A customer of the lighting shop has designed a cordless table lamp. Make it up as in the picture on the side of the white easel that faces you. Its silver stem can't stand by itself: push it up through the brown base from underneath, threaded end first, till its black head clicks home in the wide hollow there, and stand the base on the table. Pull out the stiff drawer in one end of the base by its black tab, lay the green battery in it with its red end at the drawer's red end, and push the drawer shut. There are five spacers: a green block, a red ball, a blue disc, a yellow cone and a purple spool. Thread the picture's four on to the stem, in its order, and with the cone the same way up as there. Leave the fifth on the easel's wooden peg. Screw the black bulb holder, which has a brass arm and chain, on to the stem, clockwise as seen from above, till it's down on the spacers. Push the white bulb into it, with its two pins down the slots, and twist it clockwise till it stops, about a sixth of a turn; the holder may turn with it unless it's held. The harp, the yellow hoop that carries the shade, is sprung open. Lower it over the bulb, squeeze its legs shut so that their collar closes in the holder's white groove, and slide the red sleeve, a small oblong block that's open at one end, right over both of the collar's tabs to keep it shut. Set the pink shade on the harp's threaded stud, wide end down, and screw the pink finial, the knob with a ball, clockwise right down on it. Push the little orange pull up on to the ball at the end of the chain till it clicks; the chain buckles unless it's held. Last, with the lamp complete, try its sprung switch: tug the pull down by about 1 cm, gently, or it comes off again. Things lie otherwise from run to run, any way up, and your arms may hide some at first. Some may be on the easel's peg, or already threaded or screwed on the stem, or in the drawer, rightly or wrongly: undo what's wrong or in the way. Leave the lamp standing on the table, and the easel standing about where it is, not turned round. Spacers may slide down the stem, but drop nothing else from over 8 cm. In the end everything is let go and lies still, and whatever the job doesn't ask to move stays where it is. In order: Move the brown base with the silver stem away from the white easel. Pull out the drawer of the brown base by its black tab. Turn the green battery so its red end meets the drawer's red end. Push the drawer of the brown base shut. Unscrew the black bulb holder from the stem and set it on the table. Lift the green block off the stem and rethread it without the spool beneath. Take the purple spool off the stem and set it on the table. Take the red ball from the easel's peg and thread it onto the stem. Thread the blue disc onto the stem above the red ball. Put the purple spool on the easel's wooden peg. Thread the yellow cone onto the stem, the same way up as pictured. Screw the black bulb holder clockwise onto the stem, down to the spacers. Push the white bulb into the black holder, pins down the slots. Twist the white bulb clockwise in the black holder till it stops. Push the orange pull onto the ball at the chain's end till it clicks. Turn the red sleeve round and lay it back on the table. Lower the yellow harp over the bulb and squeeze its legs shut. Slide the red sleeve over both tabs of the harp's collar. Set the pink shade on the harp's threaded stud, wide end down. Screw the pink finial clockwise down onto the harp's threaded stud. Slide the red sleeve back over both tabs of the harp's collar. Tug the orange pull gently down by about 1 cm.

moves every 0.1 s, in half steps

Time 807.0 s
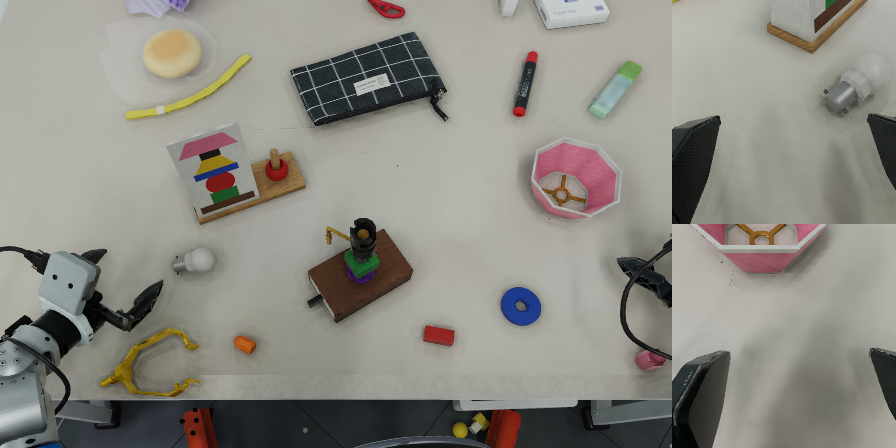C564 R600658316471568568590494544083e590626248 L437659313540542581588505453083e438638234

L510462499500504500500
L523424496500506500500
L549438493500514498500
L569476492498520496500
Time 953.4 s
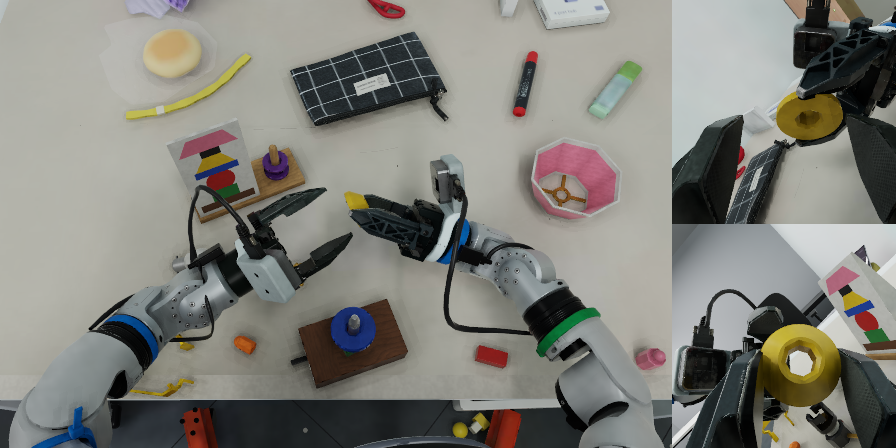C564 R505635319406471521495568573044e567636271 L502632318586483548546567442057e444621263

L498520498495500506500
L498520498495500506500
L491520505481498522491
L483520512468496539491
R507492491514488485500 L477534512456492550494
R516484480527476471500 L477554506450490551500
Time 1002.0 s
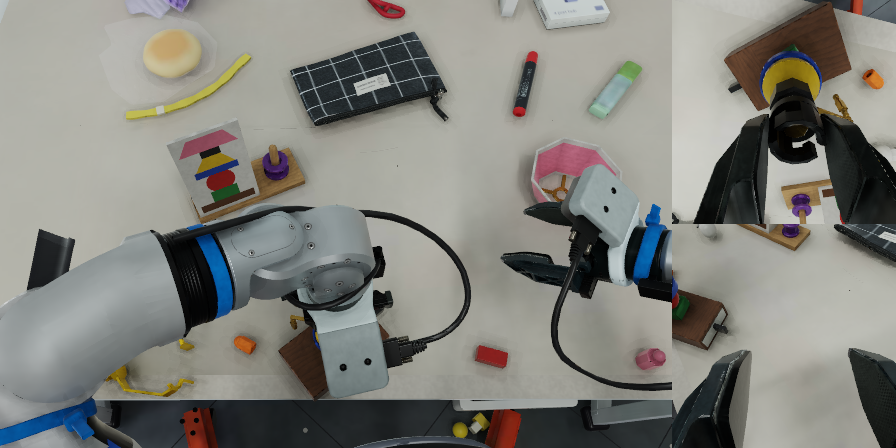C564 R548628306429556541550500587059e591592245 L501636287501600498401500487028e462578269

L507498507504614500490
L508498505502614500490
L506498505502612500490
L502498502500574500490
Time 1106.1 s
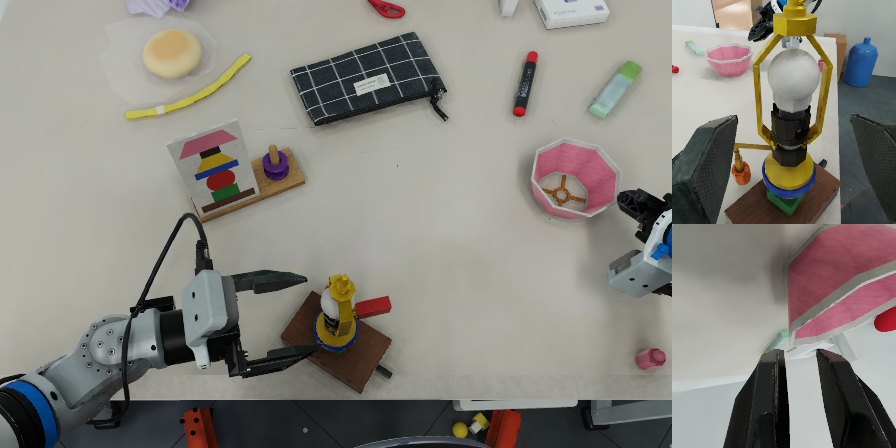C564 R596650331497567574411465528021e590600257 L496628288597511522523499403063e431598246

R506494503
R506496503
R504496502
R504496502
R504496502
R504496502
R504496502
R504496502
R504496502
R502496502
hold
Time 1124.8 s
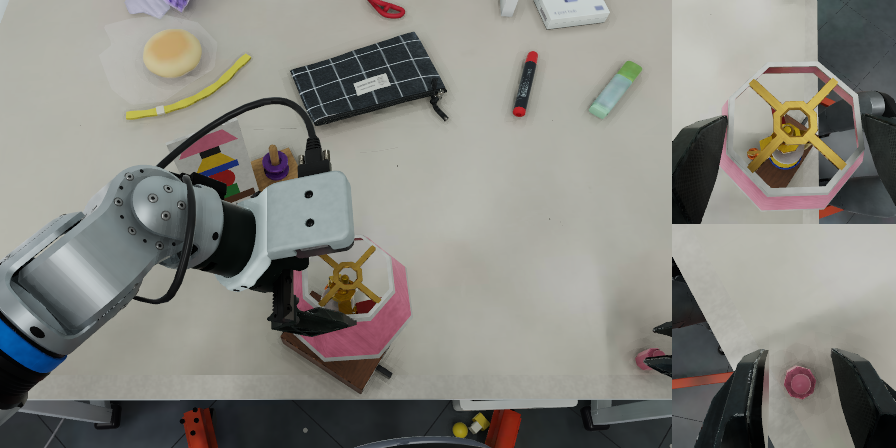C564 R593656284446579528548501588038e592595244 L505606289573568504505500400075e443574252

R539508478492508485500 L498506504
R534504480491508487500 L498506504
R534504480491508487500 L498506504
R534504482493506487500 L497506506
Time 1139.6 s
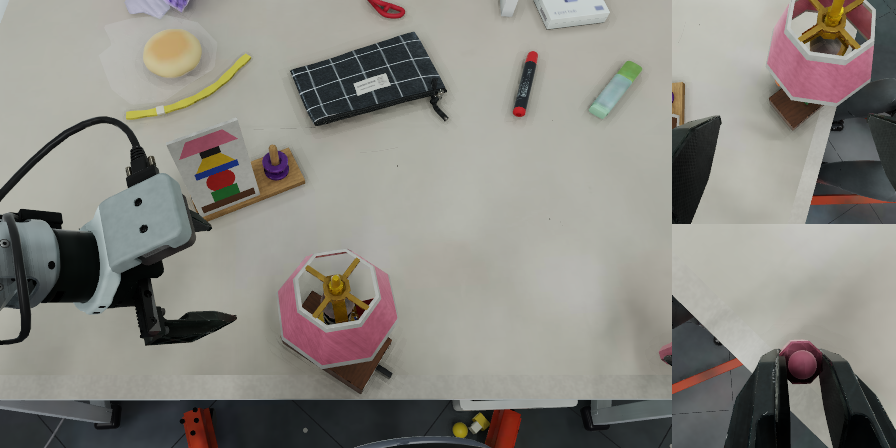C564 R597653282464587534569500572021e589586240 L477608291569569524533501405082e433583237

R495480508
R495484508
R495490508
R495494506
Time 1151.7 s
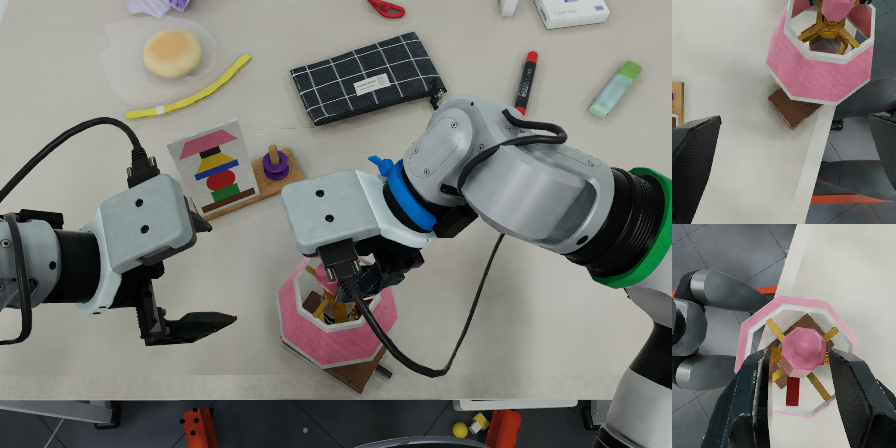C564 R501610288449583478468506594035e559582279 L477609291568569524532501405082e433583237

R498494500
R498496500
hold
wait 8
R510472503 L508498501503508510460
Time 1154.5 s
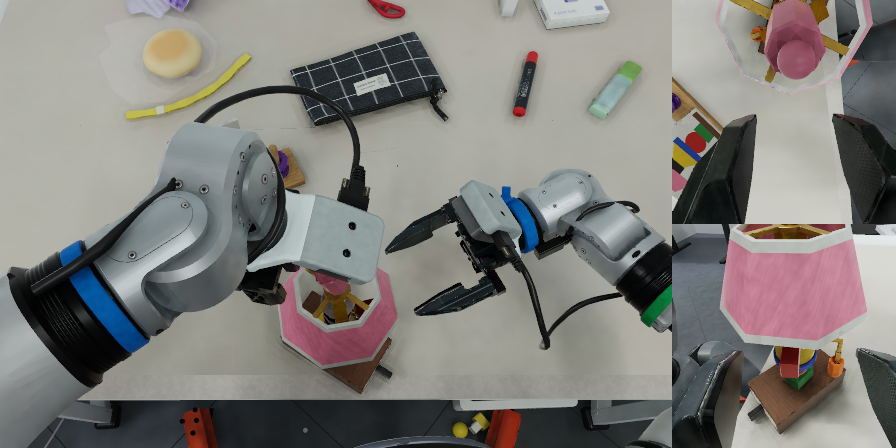C564 R518629294410523463463506593068e581610272 L490612291510599505478507403042e456566255

R491518489495504530500 L503494506504510521500e535478496
R483514488495504528500 L503494506504510521500e537478494
R479518486493504529500 L503496506502510520500
R485508490496502520500 L500500504501506512500
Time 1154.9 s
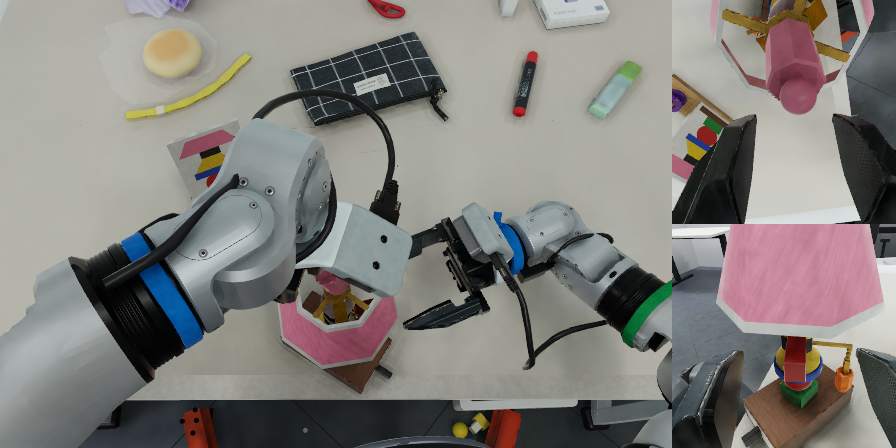C564 R516633292407510464464503593068e581617271 L491612292498600505470505405042e462564256

R487502493496504518500 L499494506501504510500
R485498492496504516500 L499492506503504510500
R483498490494502517500 L499492506505504513500
R483496490494502515500 L497492506505504511500e523486488
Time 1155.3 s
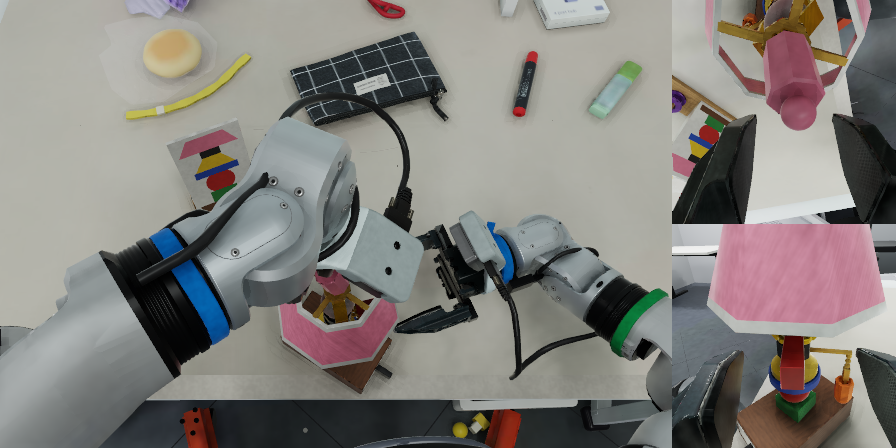C564 R513634292406501467467502594068e580620270 L492612292491599505465502406042e465563256

R483496488494502515500 L499492506505504511500e525486489
R483496488494502515500 L500494504501502510500
R485494488496500514500 L497496506501500506500
R491494491497500508500 L495494506
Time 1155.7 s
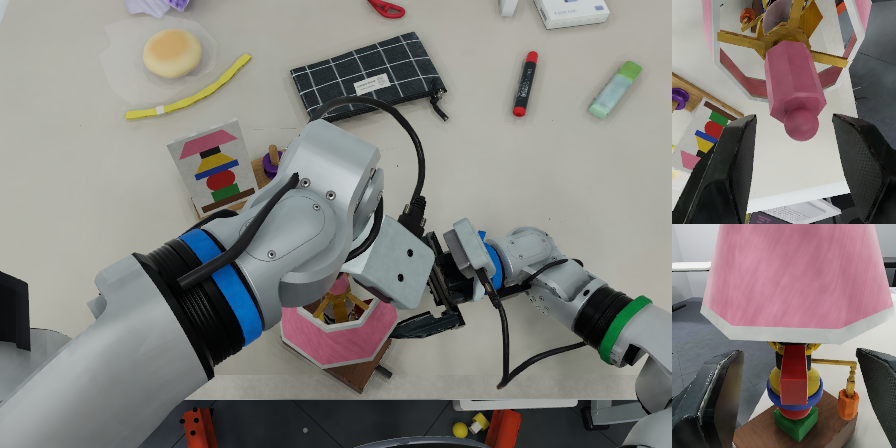C564 R511635291405494468468501595068e579623270 L493612292486599506461500408042e469561256

R497496494 L493494505
R499496492 L493494505
R501496492 L493494505
R501496492 L495494506
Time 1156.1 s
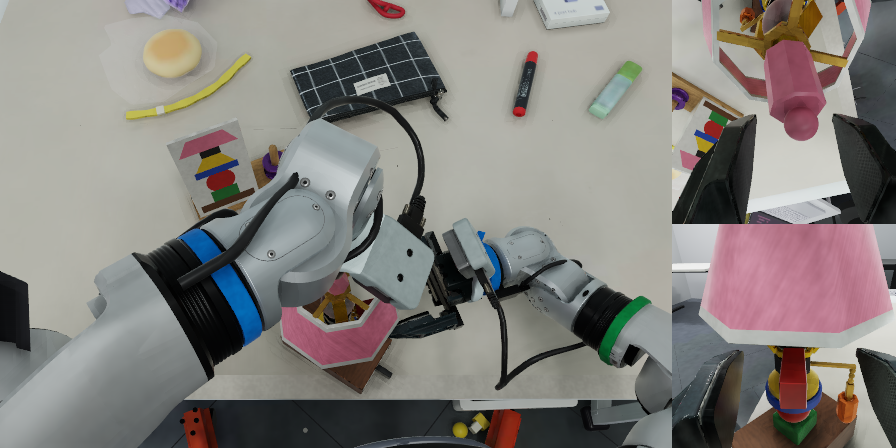C564 R511634291405494469469501595068e579623270 L493612292486599506461500408042e469561256

R501498494 L495494506
R499498494 L495494506
R501498494 L496496504
R501498494 L496496504
R501498494 L496496504
R501498494 L496496504
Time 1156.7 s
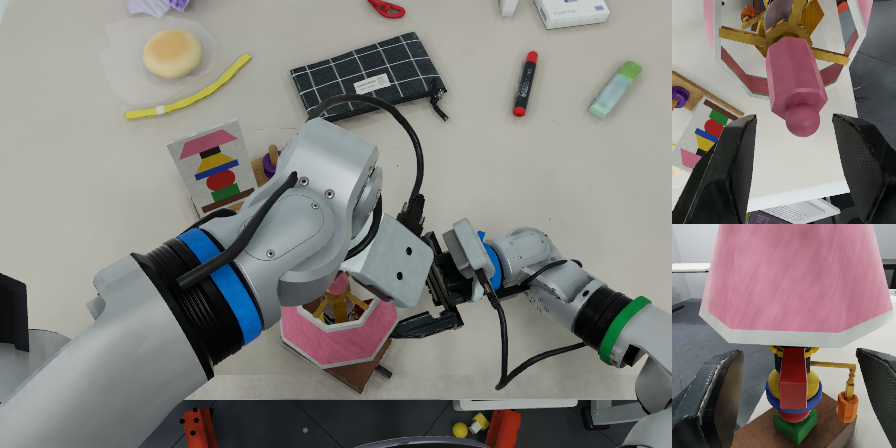C564 R511634291405494469469501595068e579623270 L493612292486599506462500408042e469561256

R499498494 L496496504
R499496494 L496496504
R499496494 L496496504
R501496494 L498496504
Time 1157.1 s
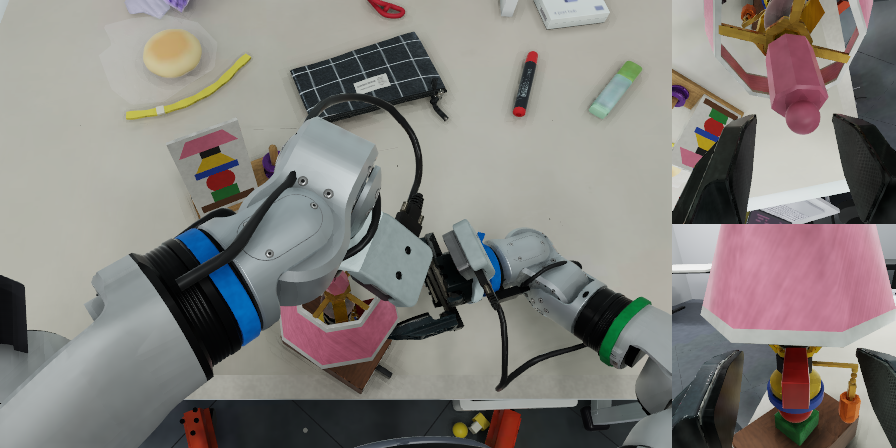C564 R511634291405493469468501595068e579623270 L493611292486599506462500407042e469561255

R500496496 L498498502
R500496496
R500496496
R498496496
R498498496
R500498496
R500498496
R500498496
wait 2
R481498490497502510500
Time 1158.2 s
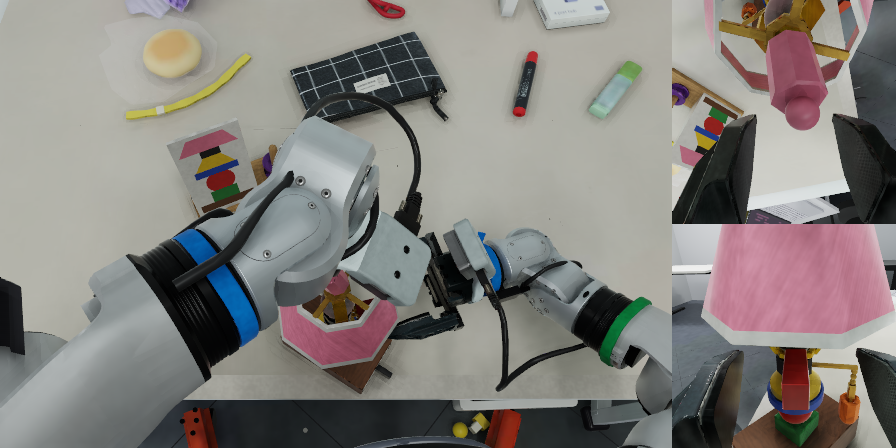C564 R510634291405493469469502595068e579624270 L492611292486599506463501407042e469561255

R466498484494504515500
R464496484494506515500
R468498484497504512500
R473500485499502508500
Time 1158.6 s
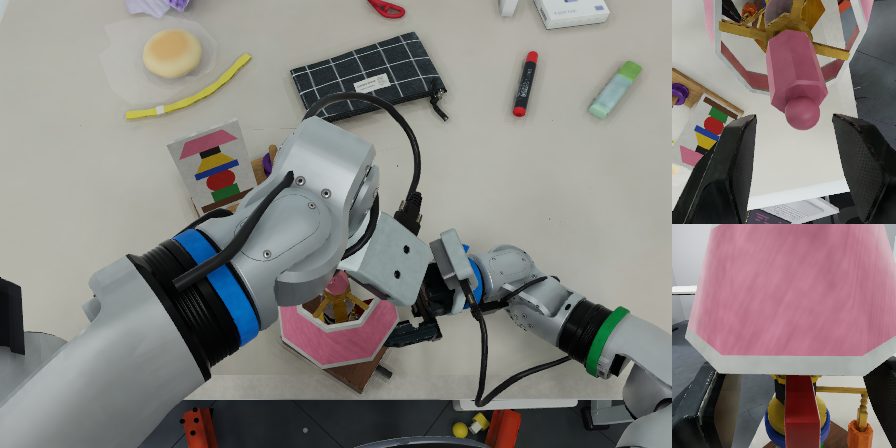C564 R505633289405483473473502596068e577627269 L492611292486599506463501407042e469561255

R473500485499500508500
R479502488500500504500
R485502488
R487502489
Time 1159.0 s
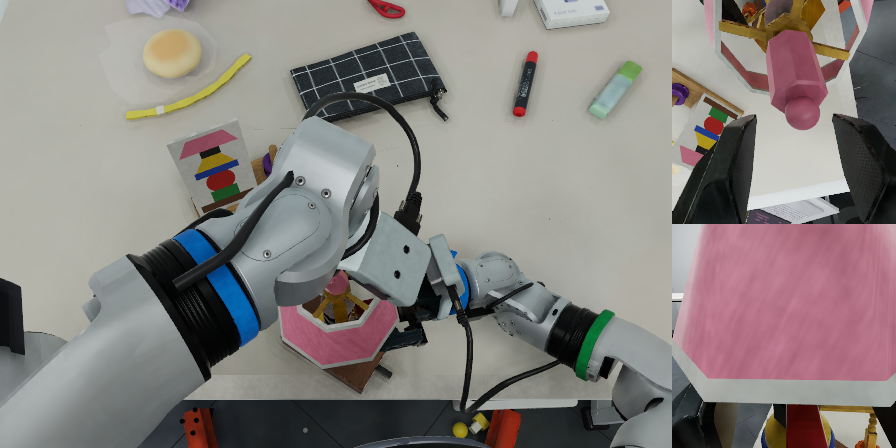C564 R502633289405480475474502597068e576628270 L492611292486599506463501407042e469561255

R485502488
R481500486
R483502488
R489502489
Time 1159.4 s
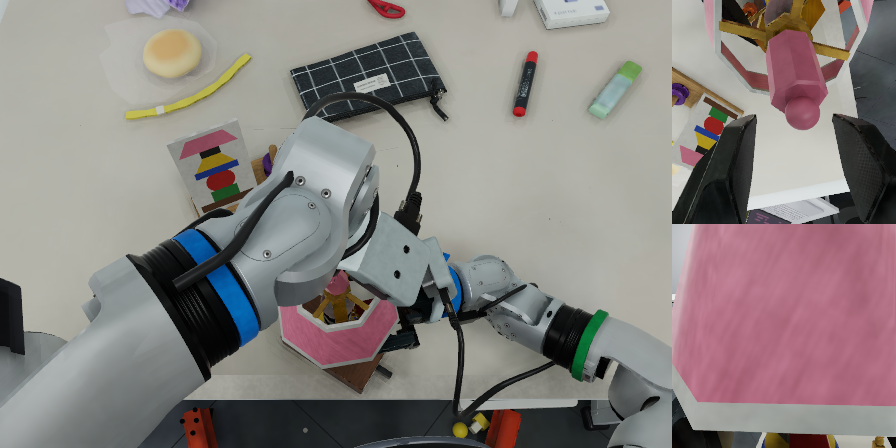C564 R500633288405480475474502597068e575629270 L492611292486599506463501407042e469561255

R493502491
R497502492
R497502492
R497502492500498500460
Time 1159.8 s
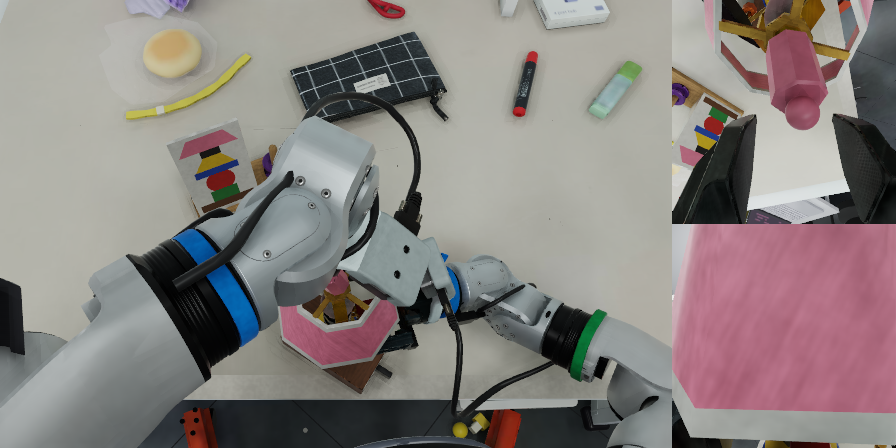C564 R499633288405480475474502597061e575629270 L492611292486599506463501407042e469561255

R497504492500498500460
R497502492500498500460
R497504494500498500460
R497504494500498500460
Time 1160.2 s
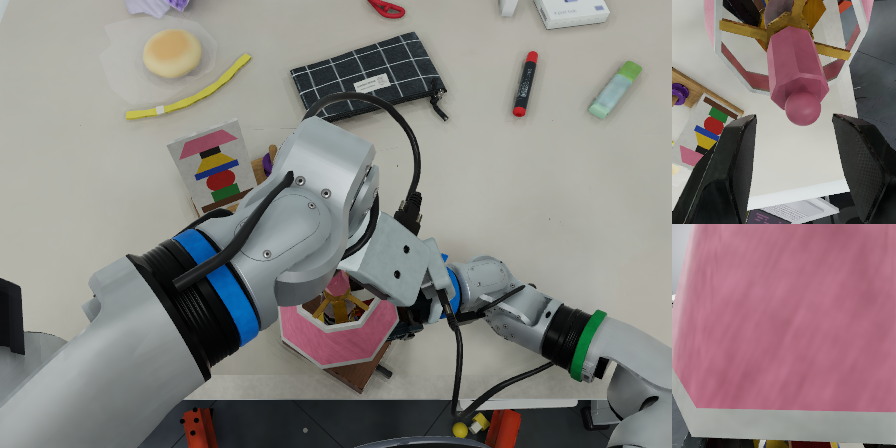C564 R499633288405479475474502597046e575629270 L492611292486599506463501407042e469561255

R497504494500498500460
R497504492504498498490
R497504492508498499490
R497504494506498499490
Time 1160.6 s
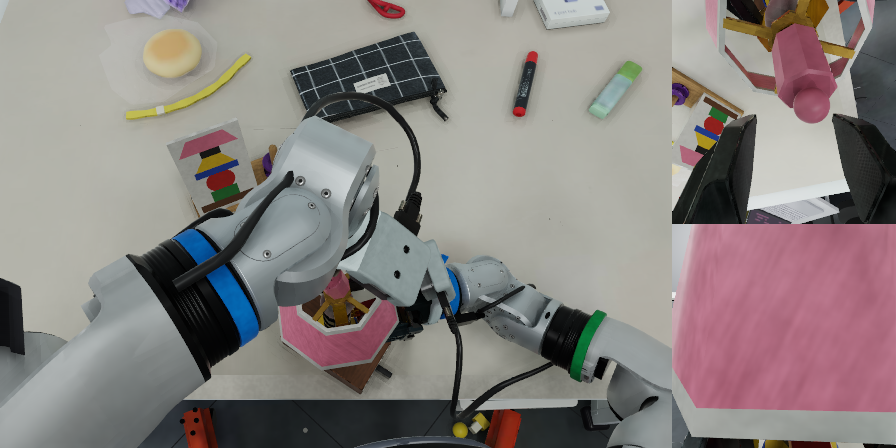C564 R499632287405480475474499597046e575629270 L492611292486599506463501407042e469561255

R497504494
R497504494
R497504494
R499504494
R499504494
R496504496
R497504494
R499504494
R497504494
R497504494
R497504494
R497504494
R497504494
R498504496
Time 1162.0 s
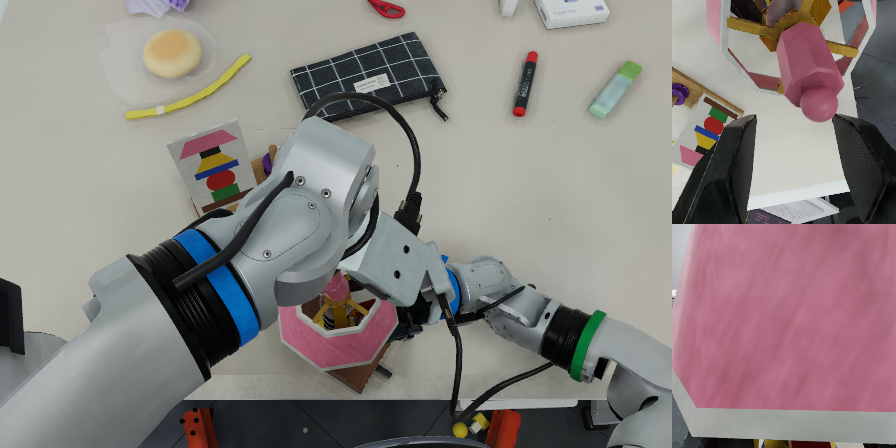C564 R499632287405480474474498597046e575629270 L492611292486599506463501407042e469561255

R498504496
R498504496
R498504498
R498504496
R498504496 L517502494
R500504498 L532506485
R500504498 L547508477
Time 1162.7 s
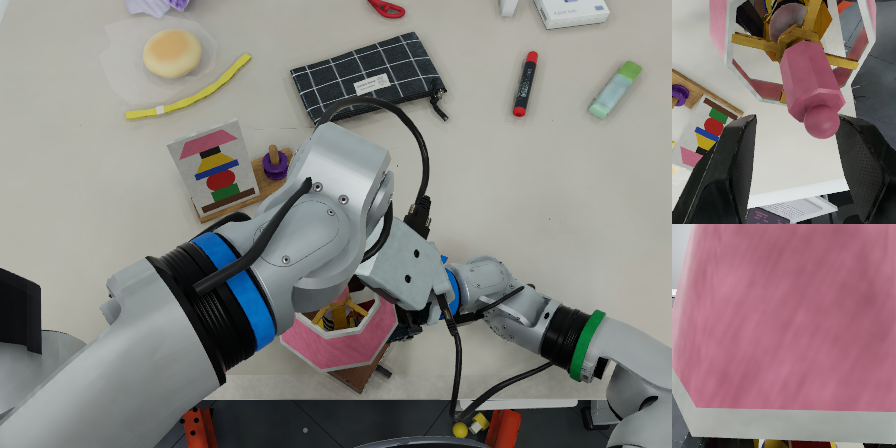C564 R499632287406480474474498597046e575629270 L495612291484599507463500407042e471561255

R500504498 L551510475
R500504498 L536506482
R500504498 L517504490
R500504498 L506502497
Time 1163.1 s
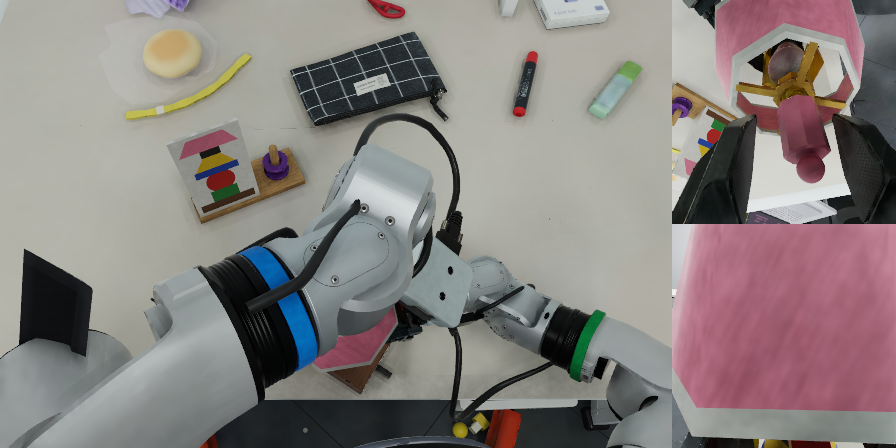C564 R499632287406480474474498597046e575629270 L500612289485599507463501407042e474560255

L504502498
L504500498498500498460
L504500498498500498460
L504504498498542500472
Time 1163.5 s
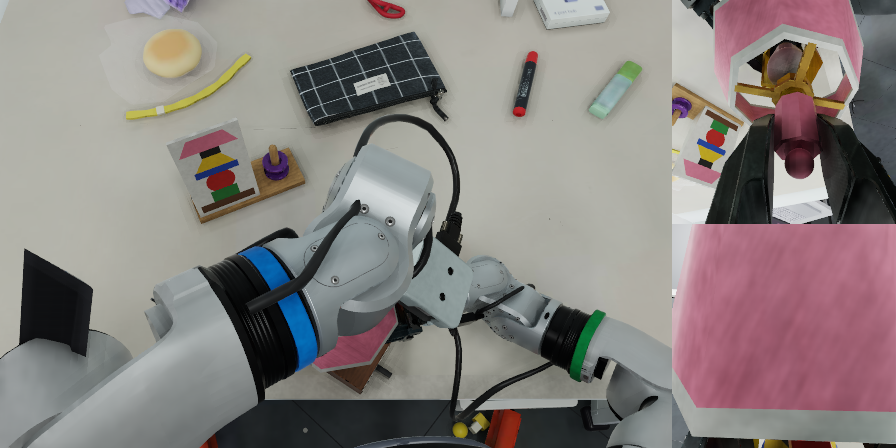C564 R499632287406480474474498597046e575629270 L500613288485599506462500408022e473561255

L504506500500582500478
L504506500500614502479
L506506499502622502479
L506506497500624504490e465516510
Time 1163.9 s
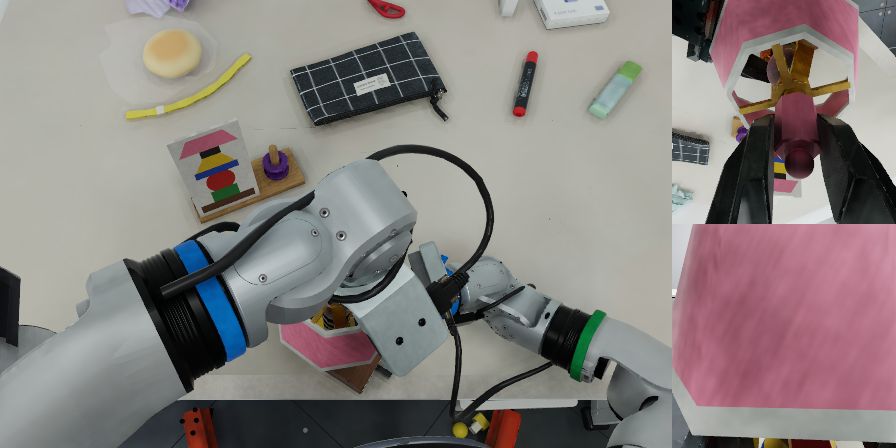C564 R499632287405480474474498597046e575629270 L500613289491599513421501438022e466563256

L506506497500624504490e474518513
L504506496500624504490
L505506494498622502490
L503506494500624504490
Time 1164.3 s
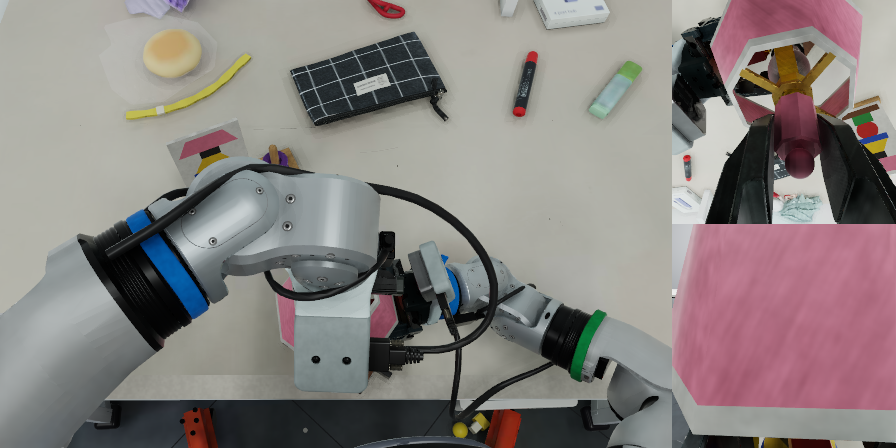C564 R499633287405480475475498597046e575629270 L501613289503598517401501513022e462567260

R498502498 L500500500500500500490
R498502498 L500500500500500500490
R498502496 L500506498498490500490
L502506498496516498490
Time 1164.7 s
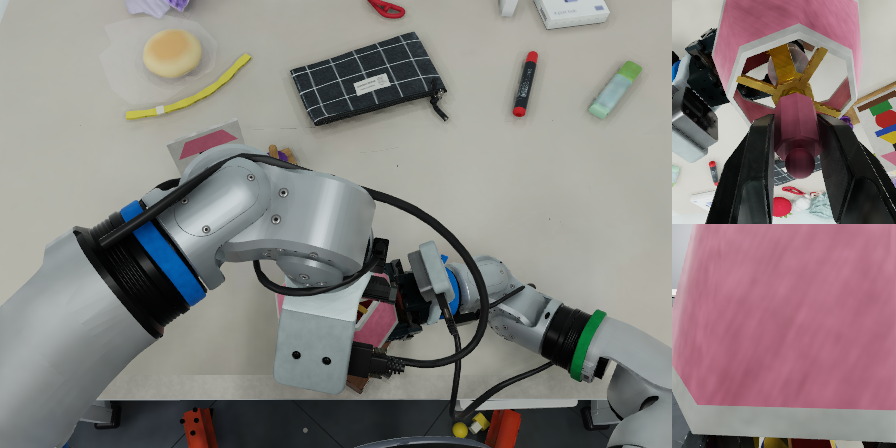C564 R499633287405480475475498597046e575629270 L501613289504598517402501520022e462568261

R498502496 L502502498498506500490
L502502498
R498502496 L502502498
R498502496 L502504496
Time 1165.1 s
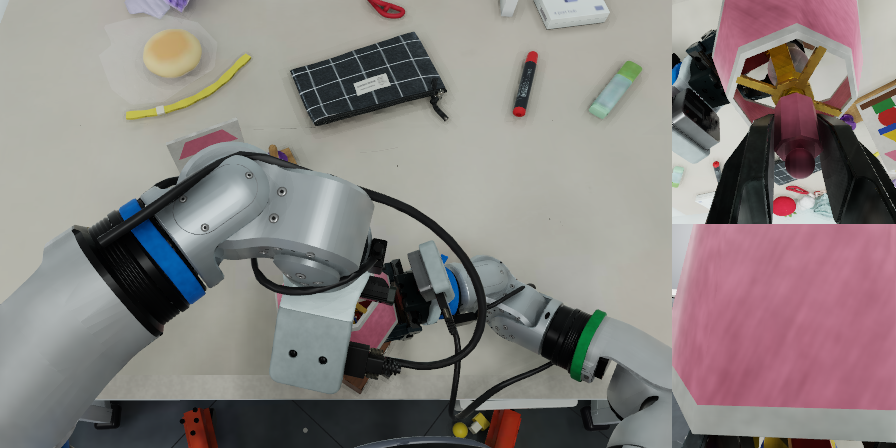C564 R499633287405480475475498597046e575629270 L501613290505598517402501522022e462568261

R498502496 L502504496
R498502496 L502504496498500500516
R498502496 L502502496498500500516
R500502496 L502502496498502500513
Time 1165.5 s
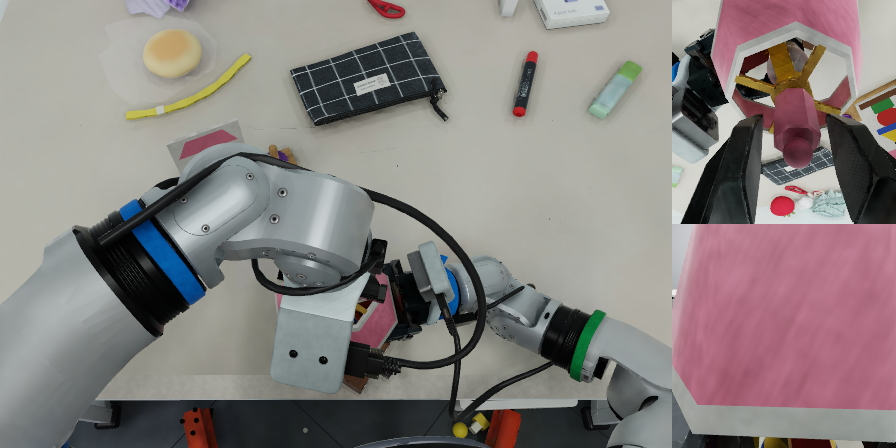C564 R499633287405480475474498597046e575629270 L501613290504598518402500521036e462568261

L504502496
L504502496
L504502496
L504502496
L502502496496458498500
L503502494496414498500
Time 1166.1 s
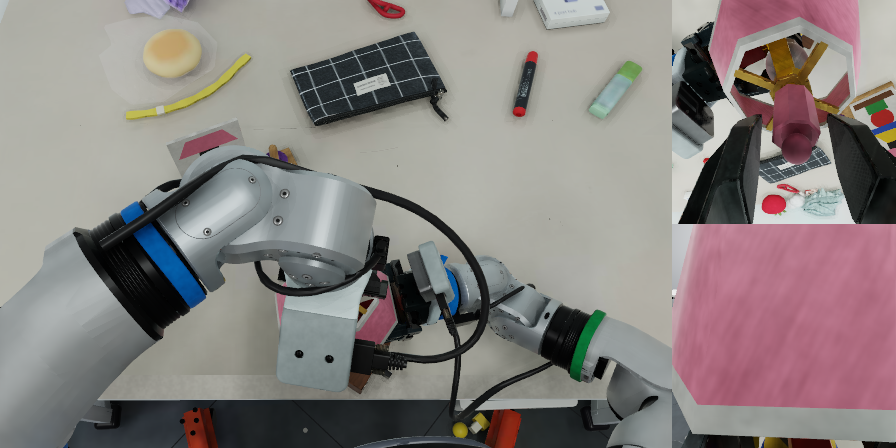C564 R499633287405480475474498597046e575629270 L501612290502598519400500509036e462567260

L501506490494382497500
L499510492492372495500
L497512494490370495500
L495510493492368495500e559474478
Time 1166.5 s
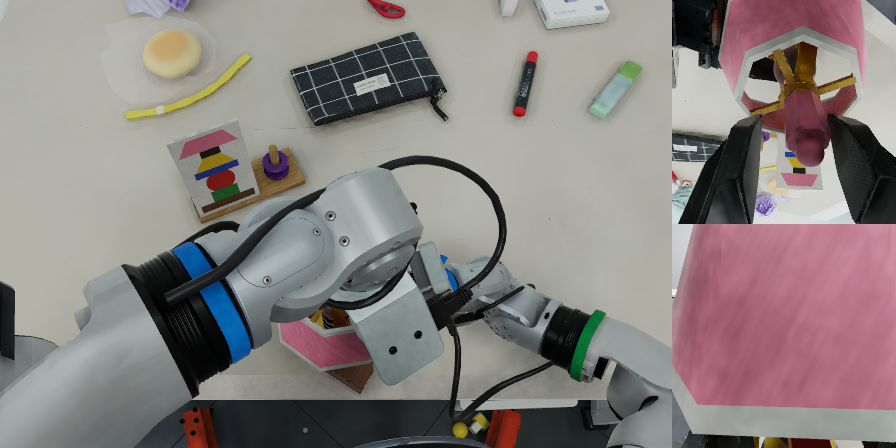C564 R499633287405480475474498597046e575629270 L501612289490598515419501441036e469561254

L495508493492368495500e564482483
L495504493494368495500
L494504497497410494500
L496502498496456496500
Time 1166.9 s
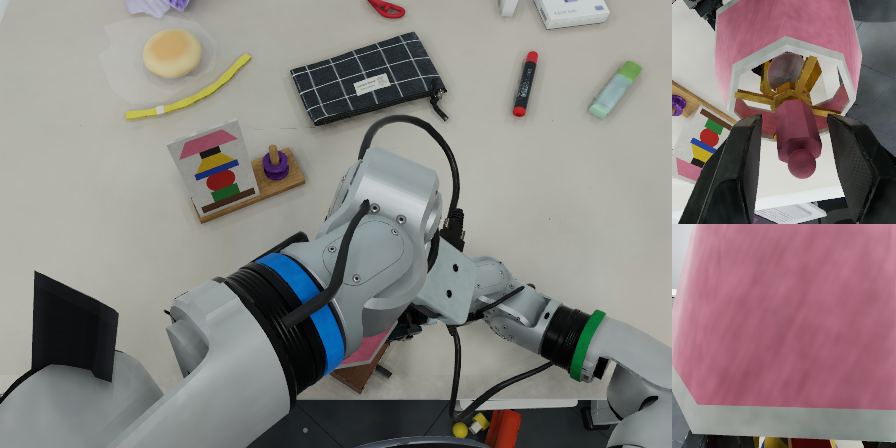C564 R499633287405480475474498597046e575629270 L501613288485599505470501405036e478559252

L496502500498486498500
hold
L498502502498496500463
L500502500498498500463
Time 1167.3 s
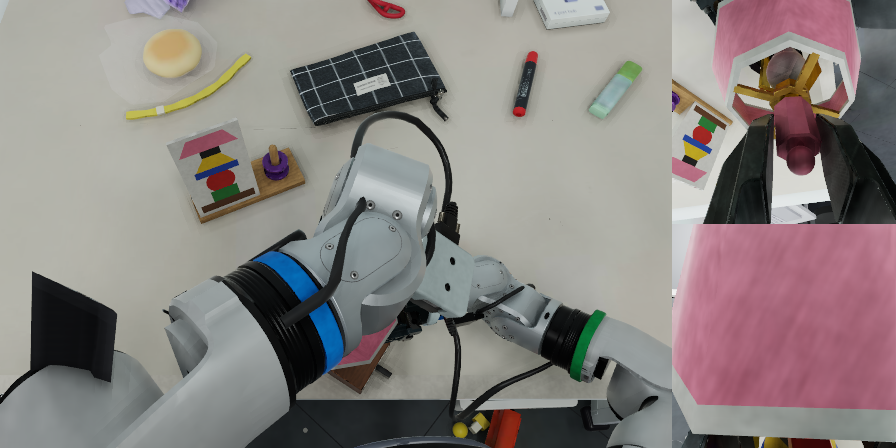C564 R499633287405480474474498597046e575629270 L500613288485599505473501404022e478559252

L500502500498500500477
L500504500498500500480
L500504500498500500480
L500504500500498500480
L500506502500542500490
L500508502500588500490
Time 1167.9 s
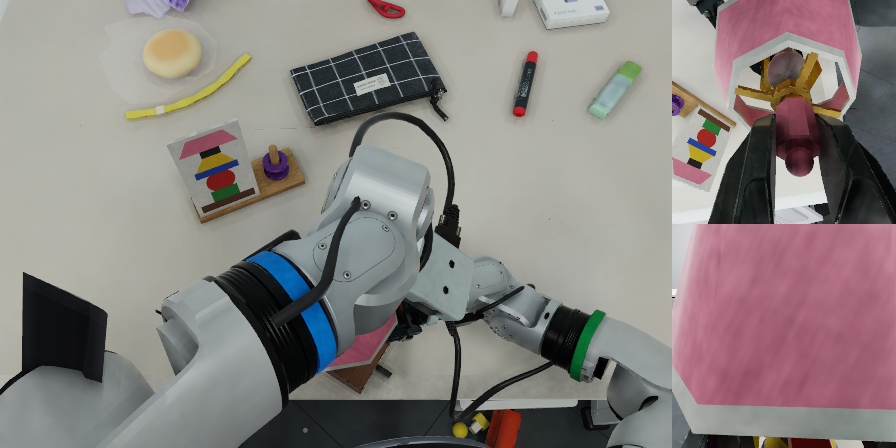C564 R499633287405480474474498597046e575629270 L500613288487599506462501407021e476559253

L500508502500622502490
L502508500502630504490
L502506500501630506490
L502506500501630506490
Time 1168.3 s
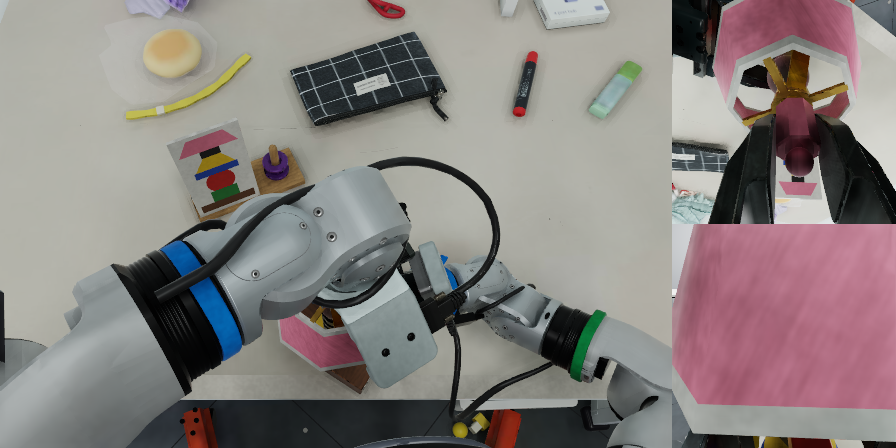C564 R499633287405481475475498597046e575629270 L501613288495599514409501458021e466562255

L502506500502632504490
L502506500502632504490
L502506498502632504490
L500504498502630504490
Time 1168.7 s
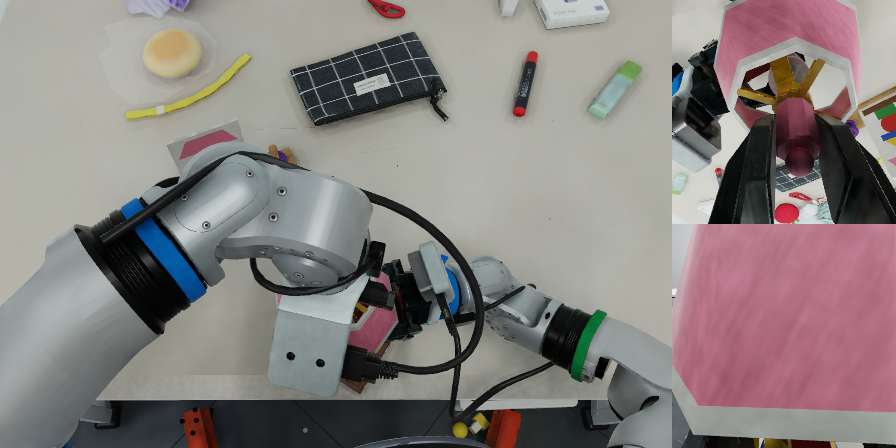C564 R499633287405481475475498597046e575629270 L501614288506599514405501532021e462568261

L500502498502586502490e511522525
L500502498502542502490
L500504498500512502490
L502504496
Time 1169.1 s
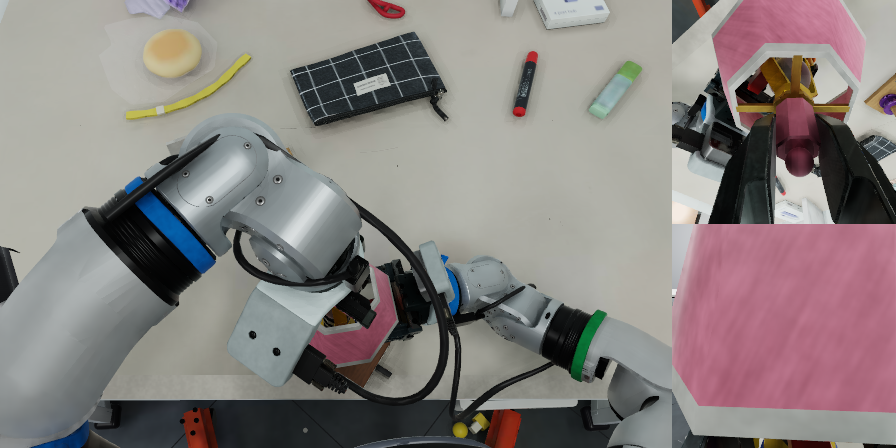C564 R499633287405481475475498597046e575629270 L501614288509599513418500557021e463570264

L502504496
L502504496
L502504496
L502504498
L502504496498502500517
L502504498498502500517
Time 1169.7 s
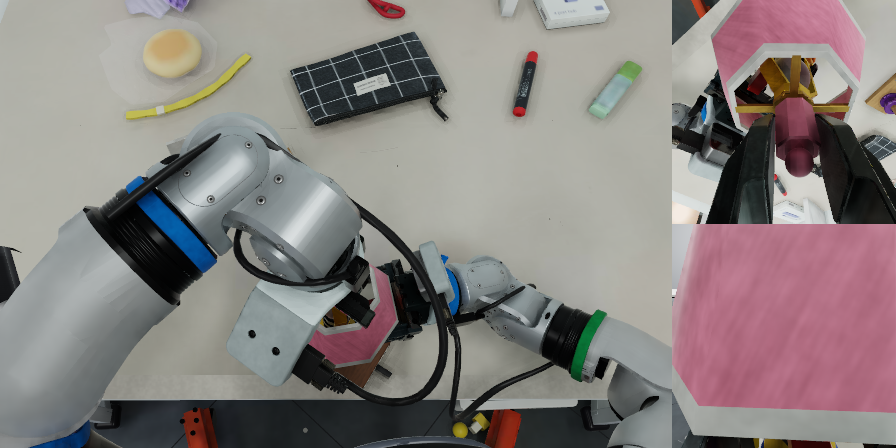C564 R499633287405481475475498597046e575629270 L501614288508599513418499557028e463570264

L502504498498500500514
L502500498
hold
hold
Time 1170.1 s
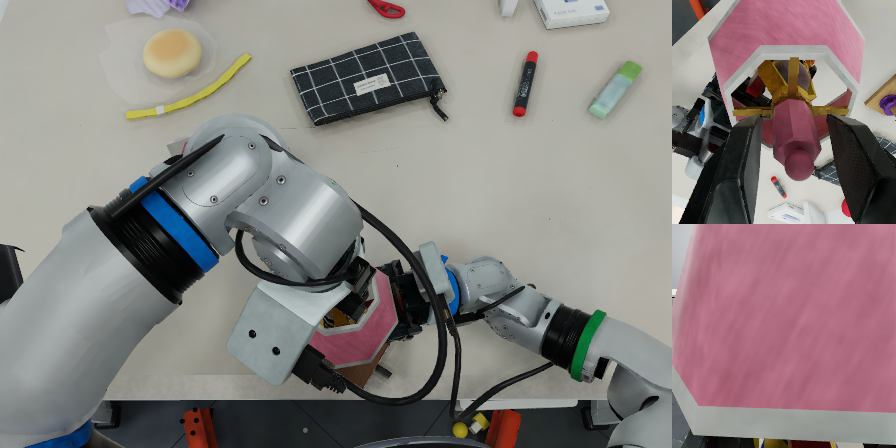C564 R499633287405481475474498597046e575629270 L501614288508599513418499558036e464570264

L502498498
L502498498498456498500
L502498498498412498500
L500500496496380496500
L498504496494372495500
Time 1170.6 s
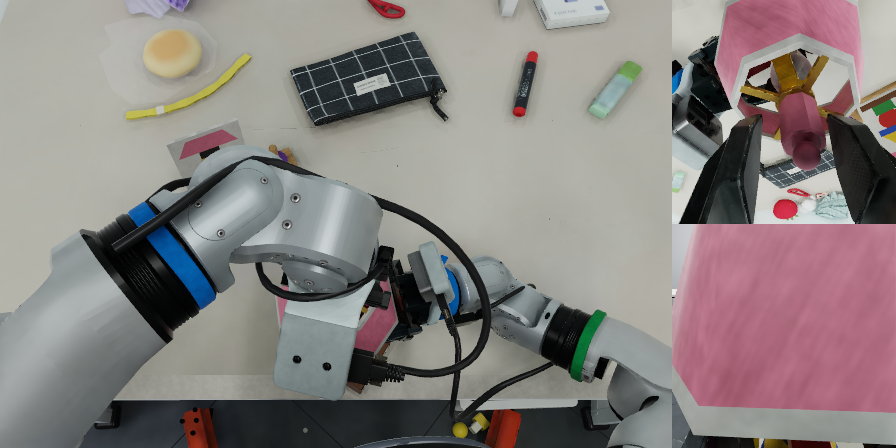C564 R499633287405481475474498597046e575629270 L501613288502599517401500514036e464565258

L496506498494368495500
L494506499494368497500
L494506499496366498500
L492502499496366496500
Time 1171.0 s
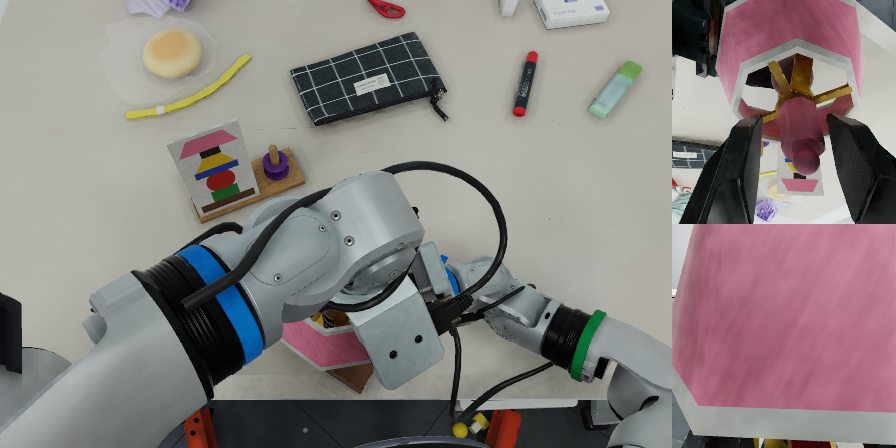C564 R499633287405481475474498597046e575629270 L501613288491599514419500442036e471560253

L492500499496366496500
L492500499496366496500
L496498502498410496500
L496496502500454496500
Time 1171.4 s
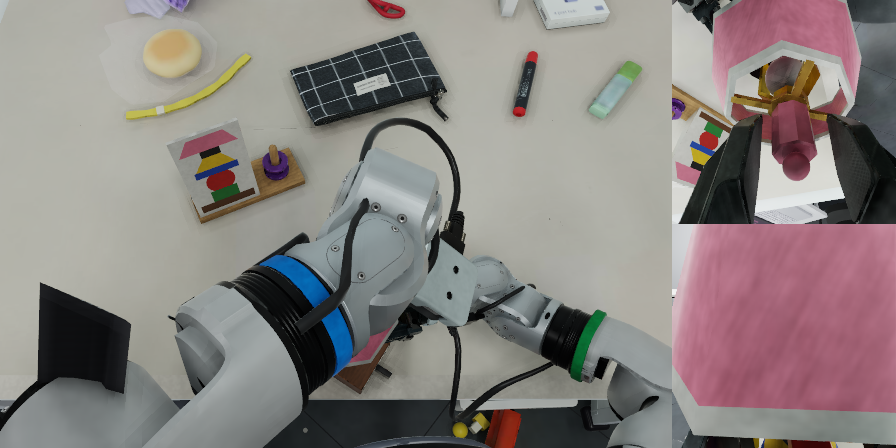C564 R499633287405481475474498597046e575629270 L501614288485599505469500405036e480558251

L496496504502486496500
L496498504
L496498504502496500464
L496498502500496500464
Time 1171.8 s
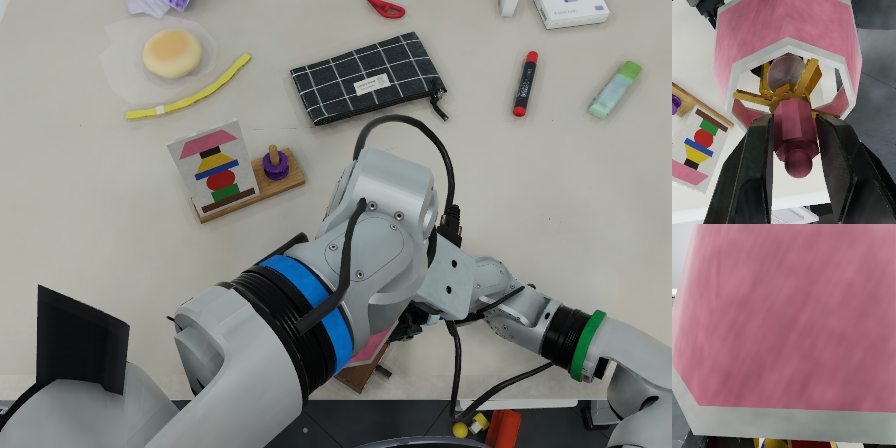C564 R499633287405481474474498597046e575629270 L501614288486599505472501404022e480558251

L496496502500496500477
L496496502500498500479
L496498502500498500479
L498498502500498500479
L498500502500542500490
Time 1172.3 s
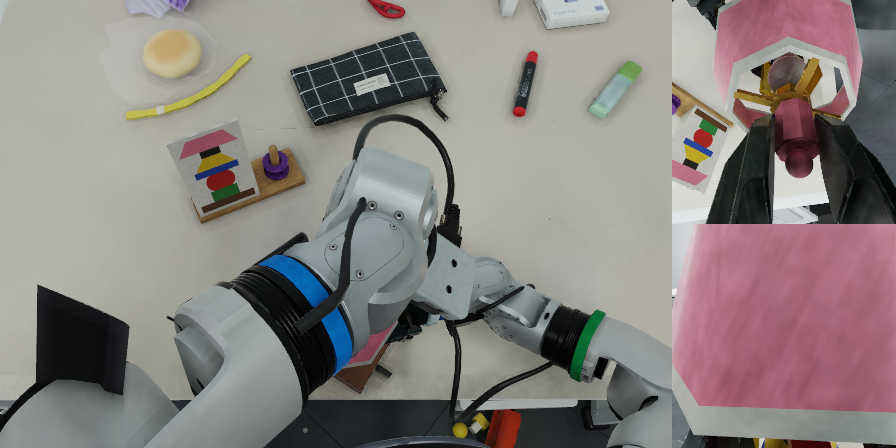C564 R499633287405480474474498597046e575629270 L501613288486599505470501404022e479558251

L498502504500586500490
L498504504502618502490
L498502504504626504490
L498502502504630504490e441526526
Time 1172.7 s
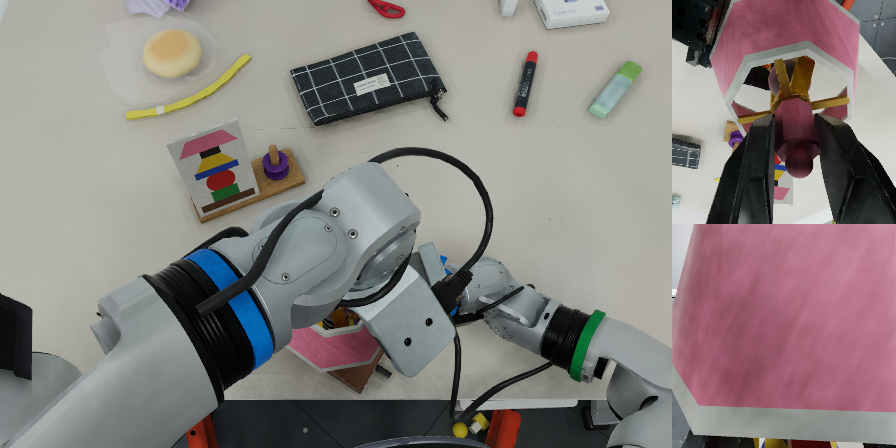C564 R499633287405480474474498597046e575629270 L501614288493599511419501441022e470560253

L498502502504630504490e448532533
L500500502504630502490
L500500502504630504490
L502500500504630502490
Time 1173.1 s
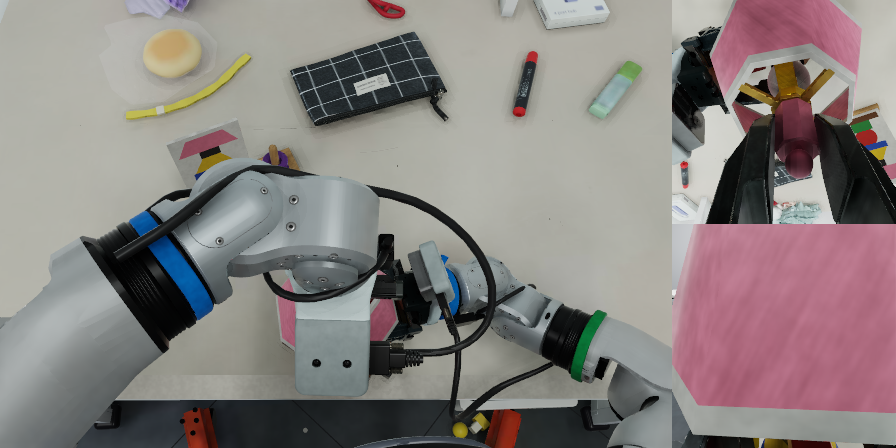C564 R499633287405480475475499597046e575629270 L501614288502599514401501513022e463565259

L500500500500500500490
L500500500500500500490
L498504500498488500490
L502502502498514498490
